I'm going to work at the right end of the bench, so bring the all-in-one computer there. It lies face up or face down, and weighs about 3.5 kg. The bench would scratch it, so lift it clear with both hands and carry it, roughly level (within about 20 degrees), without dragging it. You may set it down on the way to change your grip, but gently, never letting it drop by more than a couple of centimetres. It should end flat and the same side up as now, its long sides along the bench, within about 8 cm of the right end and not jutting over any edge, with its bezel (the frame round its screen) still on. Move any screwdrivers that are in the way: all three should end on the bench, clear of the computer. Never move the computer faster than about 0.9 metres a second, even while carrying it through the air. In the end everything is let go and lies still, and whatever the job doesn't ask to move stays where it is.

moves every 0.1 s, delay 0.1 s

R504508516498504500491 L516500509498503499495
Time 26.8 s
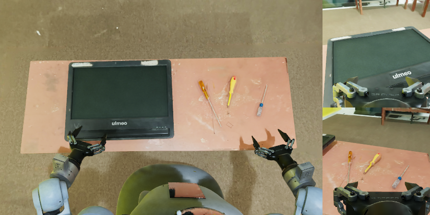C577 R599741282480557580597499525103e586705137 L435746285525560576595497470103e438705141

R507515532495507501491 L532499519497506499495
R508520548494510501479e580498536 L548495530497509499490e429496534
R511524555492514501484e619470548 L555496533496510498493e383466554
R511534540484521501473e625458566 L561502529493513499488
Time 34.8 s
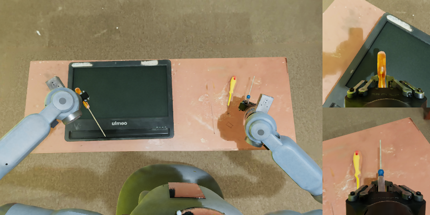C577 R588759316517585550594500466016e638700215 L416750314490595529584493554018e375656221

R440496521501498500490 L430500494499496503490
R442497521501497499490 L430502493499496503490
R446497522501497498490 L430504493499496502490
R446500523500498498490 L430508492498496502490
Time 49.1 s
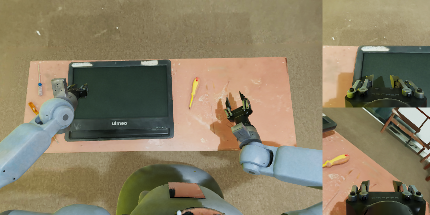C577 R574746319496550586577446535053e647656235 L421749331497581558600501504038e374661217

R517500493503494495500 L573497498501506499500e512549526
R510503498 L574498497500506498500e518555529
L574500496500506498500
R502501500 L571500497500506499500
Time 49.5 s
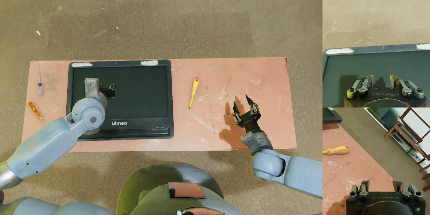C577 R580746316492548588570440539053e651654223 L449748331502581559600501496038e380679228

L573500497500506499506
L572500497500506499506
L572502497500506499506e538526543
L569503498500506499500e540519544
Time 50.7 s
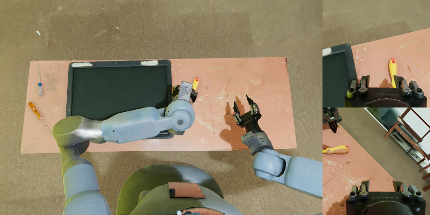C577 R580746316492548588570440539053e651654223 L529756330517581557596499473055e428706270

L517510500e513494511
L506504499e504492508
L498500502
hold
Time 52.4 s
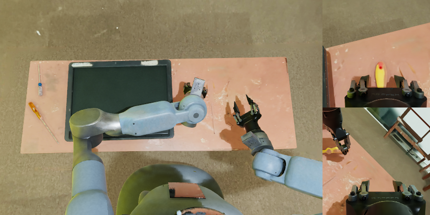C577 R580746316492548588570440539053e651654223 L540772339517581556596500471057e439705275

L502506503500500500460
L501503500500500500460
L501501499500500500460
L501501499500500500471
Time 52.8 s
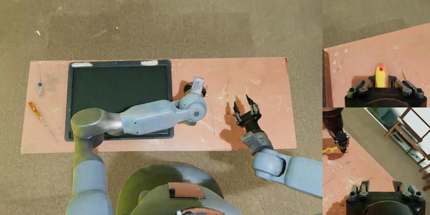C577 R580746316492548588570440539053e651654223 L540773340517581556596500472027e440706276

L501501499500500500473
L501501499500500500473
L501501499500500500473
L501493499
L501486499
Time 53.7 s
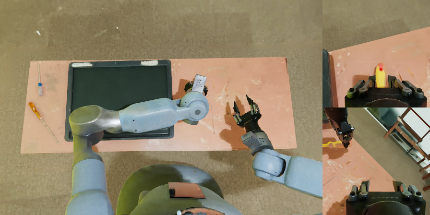C577 R580746316492548588570440539053e651654223 L540763339517581556596500472028e440702278

L499498501
hold
L499498501
L500498501
L500498501
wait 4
L485485502500499500490
L471471503500498500490
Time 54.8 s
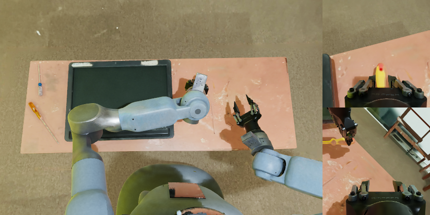C577 R580746316492548588570440539053e651654223 L539762339516581556596500472028e438700278

L454467507501497500490
L446473505501497499490
L437484506500496500490e447477486
L437489505500496500490e448476482
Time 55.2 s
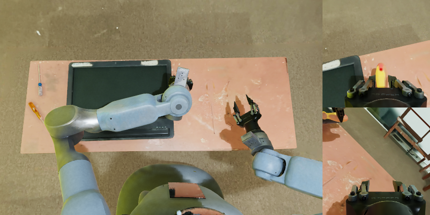C577 R580746316492548588570440539053e651654223 L516751341513581557597500477028e420694274

L435494506501495500490
L435498505500496500490
L435500505500496500490
L433500505500495500490
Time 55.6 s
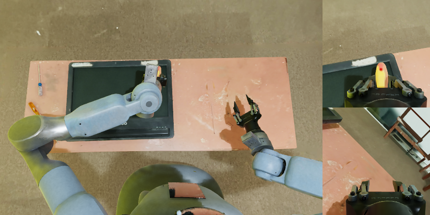C577 R580746316492548588570440539053e651654223 L490749344510581558599499484028e401685263

L434501504500495501490
L433501505500496501490
L434501505500496500490
L431501506500495500490
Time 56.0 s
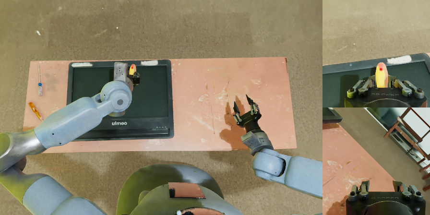C577 R580746316492548588570440539053e651654223 L467749345507581559599499489028e389678250

L431502506499495501490
L430502506499494501490
L431501506500494501490
L430502506500495501490
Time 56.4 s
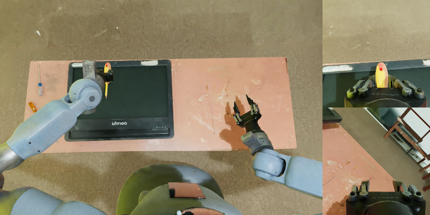C577 R580746316492548588570440539053e651654223 L440749347503581559600499496028e380670237

L429503505499495501490
L428502506499494501490
L429503506500494500490
L428504506500494500490
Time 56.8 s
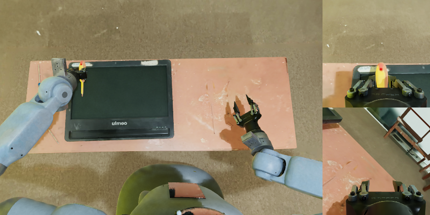C577 R580746316492548588570440539053e651654223 L414749350499581559600499502028e376664227

L427509505499494501490
L429513504499494501490
L439528502499495501490
L447539501499496501490
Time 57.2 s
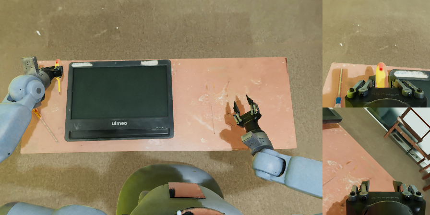C577 R580746316492548588570440539053e651654223 L384753352495580560600500510028e375663224

L472547498498498500490
L488547498e505521510
L499539498e505520508
L499530497
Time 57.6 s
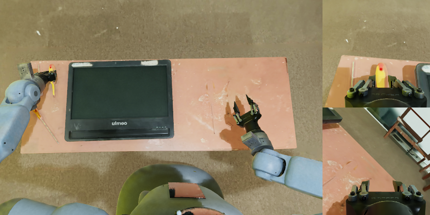C577 R580746316492548588570440539053e651654223 L378770352494581559599500511028e377667227

L497515498
L499506499
L500502499500500500519
L500502499500500500519
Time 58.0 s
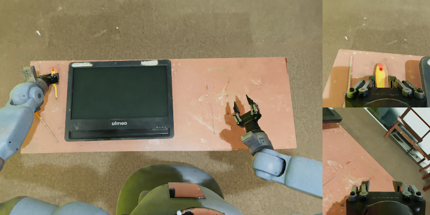C577 R580746316492548588570440539053e651654223 L377773352494581559599500511028e377670228

L500503499499500500517
L500503498499500500506
L500502499
hold
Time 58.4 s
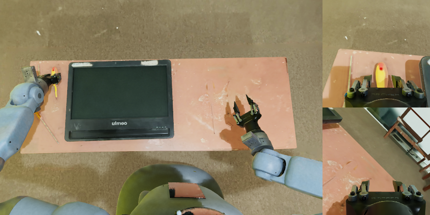C577 R580746316492548588570440539053e651654224 L377773352494581558599500512045e377669227

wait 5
R492501499502496497500 L500482500
R483502497503492494500 L500463500
R476506495504489492500 L501452496506508506500
R475506495505488492500 L505457490511516511500
R472508494506487491500 L508477478512522514500
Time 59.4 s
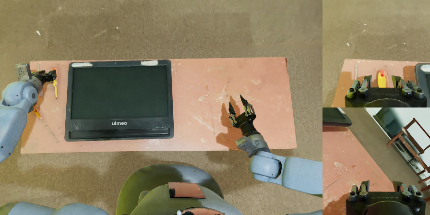C577 R573747315485543589560432543053e649655228 L377760351493578563600506505045e375664222

R470507494506486490500 L510491474513524516500
R467508493506485489500e492512520 L509501469513525517500
R468507494507485489500e492512518 L509503469513525516500
R468507494507485490500 L507505469512525516505
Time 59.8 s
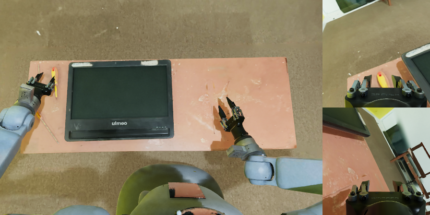C577 R559749312471537588537419546053e645659239 L380754341503559580589535471045e374653211

R468506495507485490500 L505505470512524517505
R468507494507485489500 L502505472513524517505
R467507494507484489500 L501505472514524517500
R467507494507484489500 L499505472514523518500
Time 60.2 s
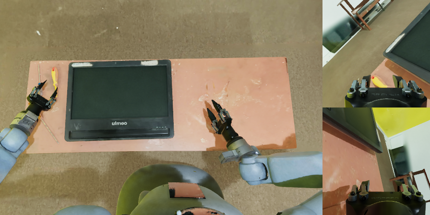C577 R546751309457533584514410542053e640661248 L384754331521545587562563453051e374650209

R468507495507485489500e487504521 L501506473513524518500
R467506495507485489500e486503520 L501505474513524517500
R468507495507485489500 L499504475514523517500
R468507495507484490500 L499504475514523517500
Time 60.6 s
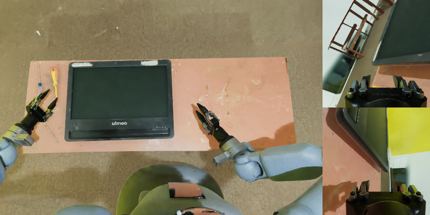C577 R534754307446532578494406534053e635662256 L386755322539536585529583451051e374653211

R470507496507485490500 L500504476514524517500
R473507497506487490500 L500504478514524517505
R475507497506488492500 L500505479514523517505
R481510500505490493500e485501514 L500506483513520516500
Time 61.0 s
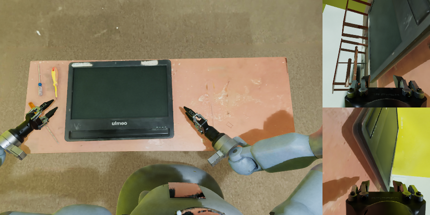C577 R522756305436533569475406522053e627661266 L389756311560532573491594466053e374659214

R486514502504492494500 L500507487512518514500
R490514504503494496500 L503512497510515510500
R493514504502495497500 L504516506508511508500e505528508
R497509502501498498500 L502510507504505504500e503518503
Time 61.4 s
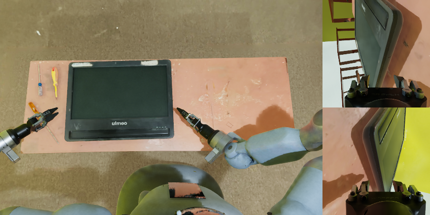C577 R517762306431534563466407513053e622662271 L392762307572534560466593487055e375666218

R499504500 L497501504
R498501498 L497499501
R498500499
R498500499
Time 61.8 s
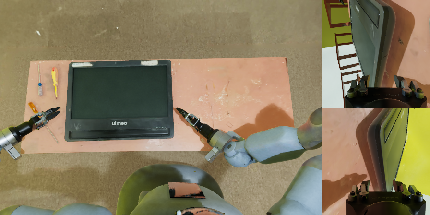C577 R517763307431535563465407513053e619663272 L391763308572534560466593488055e375669219

R498500499
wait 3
R492504506499499500506 L508503506
R485508513499499500506 L516507512
R480507521501500500506 L526507518
R478507523 L529505521
R479504522e489511506 L526502520
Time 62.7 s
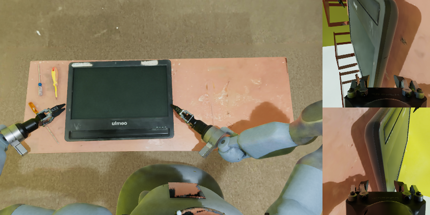C577 R509766313431535563465407514059e615666275 L398766314572535560465593488055e376671220

R482501520e492509504 L524501518
R487500516 L518500513
R489500513 L515499511
R495501507503500502485 L508500506503500498489
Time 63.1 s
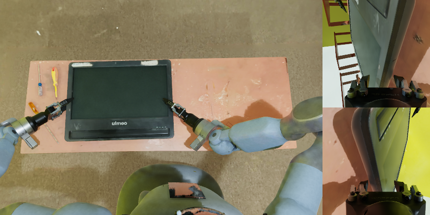C577 R503766319430535563465407513060e612669277 L405766319572535560465593488055e377673221

R499501503505500505485 L505500503505500495489
R502503501504500505475 L500503499504500495478
R503501502504501504483 L499503499503500496484
R502498503503501502460 L501501500502500498460
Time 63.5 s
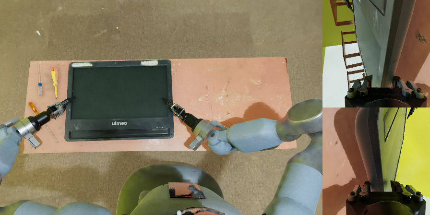C577 R502767318429528564471405509035e611673276 L406767320574527562471595493035e378677223

R501496504502500501465 L502498500501501499464
R500494504502500501469e504501497 L503496500501501499470
R500494504502500501469e504502497 L503496500501500498470
R500494504502500501469 L503496500501500498470
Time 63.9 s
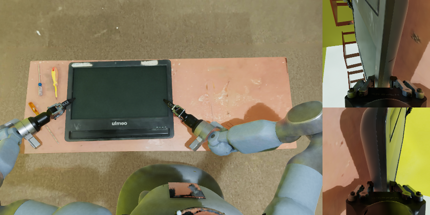C577 R502768318429527564471405508032e611675275 L405767320574527562471595494030e378678223

R500491504 L503493501
R500488503 L503489501
R499481503 L503483501
R497475503 L501476503
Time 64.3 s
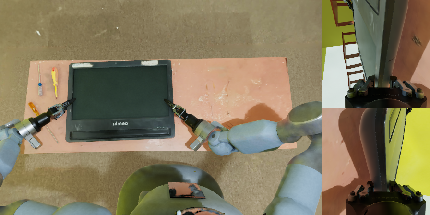C577 R503767318429528565470405509032e612674275 L406767319574527561471595493030e378677223

R495468503502499502490 L499468506503500498490
R495465504503499502490 L498463509503499498490
R495473504503499502490e510492494 L499470510504499498490
R495482503503500502490e507499495 L499478510504499498490
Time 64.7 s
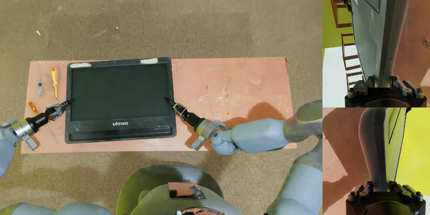C577 R504760319429529564469405509032e615669275 L406761317574529560470595491030e376671220

R495488502502500503490 L499484510504499498490
R495489502502499503490 L499484510504499498490
R494488502502499502490 L498484510504499498490
R494487502503499502490 L498484510504499498490
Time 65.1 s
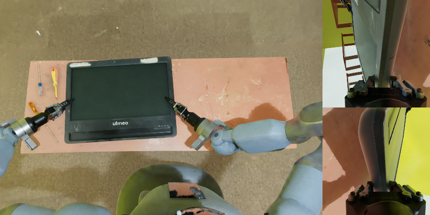C577 R504760319429529565470405509032e616669274 L407761317575529560470595492030e376670220

R495489502502499502490 L498485509503499498490
R496492501 L499489507502499499490
R497496500 L501494504
R498498499 L502497502
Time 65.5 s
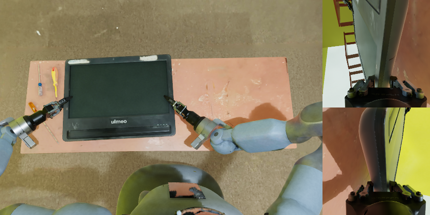C577 R503757320429527565471405508032e616669274 L406757319574526562471596493030e376670220

R499500498 L502499501
R499500498 L502499501
R508494498 L512494501
R518489498 L522489500
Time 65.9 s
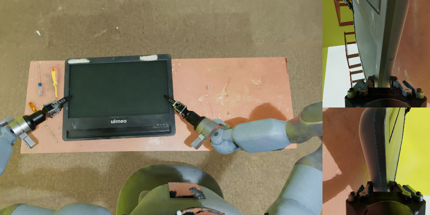C577 R503757320429527565471404507032e617668273 L406757320574526562471596493030e376669219

R531484499 L535484498
R538483499 L542482498
R548486499e536482466 L551486497
R553491499500501500490e537486460 L556490497
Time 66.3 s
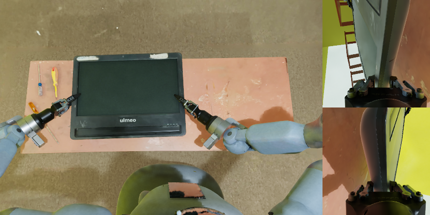C577 R516751319428526564472404507033e626660267 L418751321573526563471596494030e374663216

R557498500 L560496495
R557500500 L560499495500503499490
R557500501500502499490 L561499496
R559501502e523493459 L562499496
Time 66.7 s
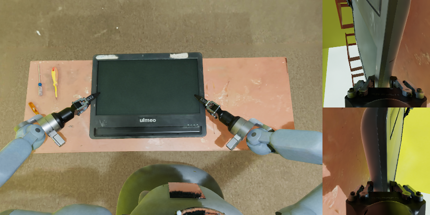C577 R539749318428526564472404507033e640654250 L442749321574526562471596494030e374662216

R559501502e522497458 L562499495
R560502503 L563500495
R560501504500503500490 L563499495
R560501503500503500490 L563498495e505525505
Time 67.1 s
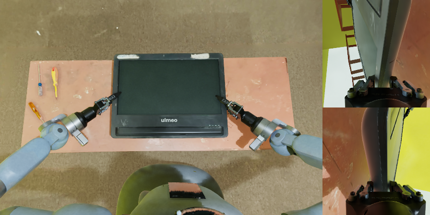C577 R561749317428526564472404507033e647652235 L464749322573526563471596494030e375668218

R561501502500503500490e510501466 L564498494500503499490e507529505
R561500503500503500490e509503468 L564498493500503499490
R561500503500504500490 L564498492500503499490
R561500504501503500490 L564497492500503499490
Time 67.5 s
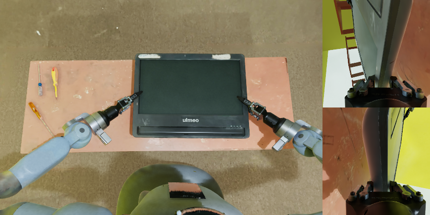C577 R582749316428527564472404508033e650652224 L485750322574527562471596493030e378678222

R562499505501503500490 L565496492501503499490
R563499505500504500490e502505489 L566496491501503499490
R564501503500504500490e502507492 L566498490500503499490e523542513
R564502503500504500490 L566499490500504499490e526544512
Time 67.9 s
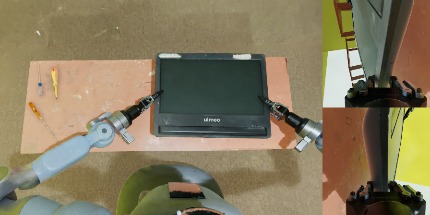C577 R601749316428526565471404507033e651653221 L504750323574527562471595494030e384690228

R562505504500503500490 L565502491501503499490
R561508505501503500490 L563505491501503499490
R544522504500503500490 L547519491
R529533503500503500490e492531523 L531530490500503499490
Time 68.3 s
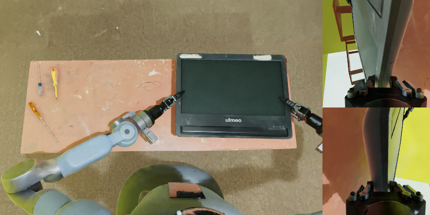C577 R624753316429525566472404507033e649658227 L527753323575526561472596494030e395705233

R513534503e492531516 L516533491
R509528503 L512527491
R508517504 L511516491
R508510505 L511510491e508511495
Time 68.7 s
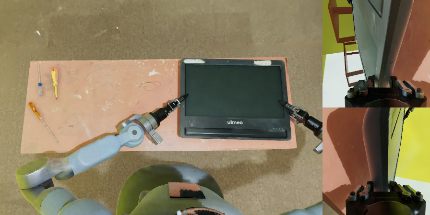C577 R625765316429526565472404508033e647668233 L528766323574527561471596493030e400711234

R509506504501503499490 L512505490502503499490e507509495
R508504505501503500490e500508495 L511504491
R507502505499503498514e504498489 L510502491499502502516
R507501505496503495514 L510502491496502505516
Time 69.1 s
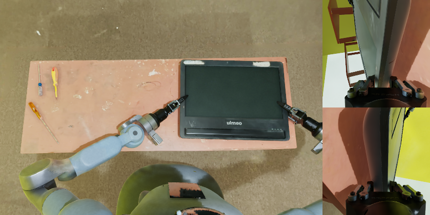C577 R626768316429528565471405509033e646670233 L529767323575526561471596494031e401712233

R507498504495502495527 L510502490495502506528
R507503502495502494518 L507505489496502506518
R508506499497502496511 L506508488497502505510
R509510495497502497500 L504512487498502504500
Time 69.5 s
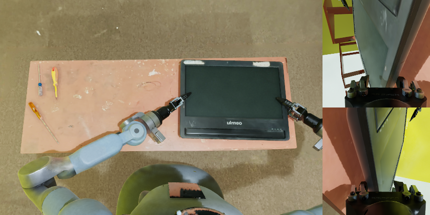C577 R625764318430532565467406511059e648666230 L530764324574531560468594491059e401712235

R510511494497502498500 L503513487498502503500
R510511494497502498500 L503513487498502503500
R510512494497502498500 L503513487498502503500
R507510495497502498500 L503513488498502502500
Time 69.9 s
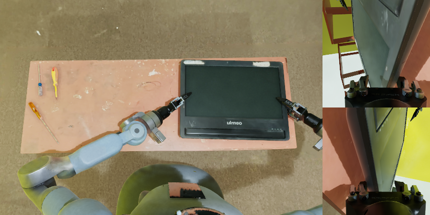C577 R626765318431533565467406512061e648665230 L531764323574533559466594491060e401711235

R505507497498501498500 L501511492
R502502499 L498508498
R502502499 L498506500
L498504500
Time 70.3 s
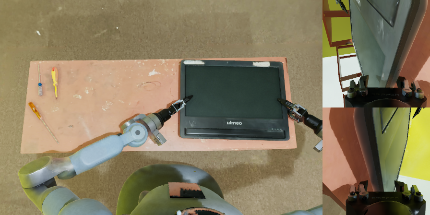C577 R627766317432534565466407514061e648665230 L532766321574534558465593490060e401712235

L499502500
hold
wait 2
R506499494 L493500495
R513499488 L486499489
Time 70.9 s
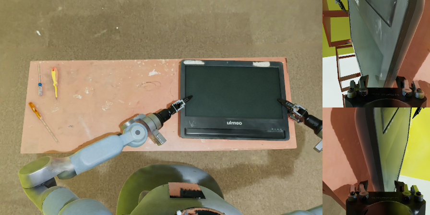C577 R628767317432535565465407514061e648665229 L531767320574534558465593490060e399710234

R522498480 L478498482
R525498475 L474496479
R529493472498501499500 L469491476499500501500
R531489470497500497500 L467486475498500503500
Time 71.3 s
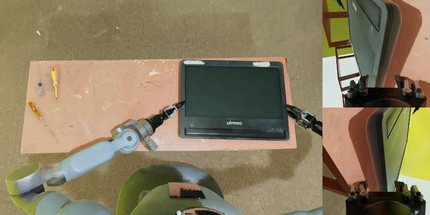C577 R635766309432535565465407514061e649664226 L522766313574535558464593489060e393705229

R524475479495500494500e510474456 L477473482496500506500
R515466489493501492500e509468439 L487464488494500509500
R505459500496501494500 L496457495495500507500e488479498
R498465502496499495500 L498462497496500506500e492485499
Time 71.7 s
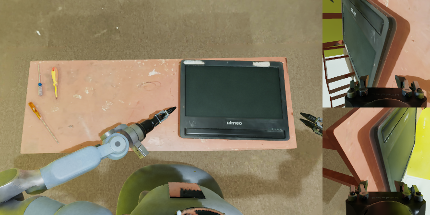C577 R646758299437549561456413524061e653656210 L512759306569548554455587481060e385693225

R497478503 L500477498498501502500
R497488505 L502487500
R496498501 L500498501
R498499501
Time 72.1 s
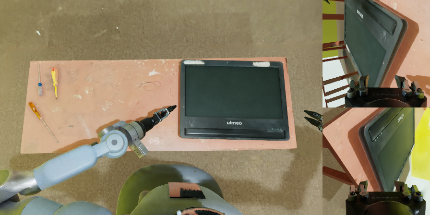C577 R645751300439553559453416526061e653653200 L512751305568552552452585479060e383690225

R499499501
hold
hold
hold
